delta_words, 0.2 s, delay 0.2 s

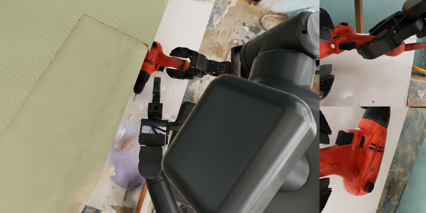R 42 779 352, -80 49 35, 23 -29 93, 54. L -9 770 253, 6 30 95, -1 96 -30, 37. Camera 845, 0 98 20, 100 0 0

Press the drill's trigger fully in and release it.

R close 40 L right 1 down 1 away 5 tipaway 0 close 37
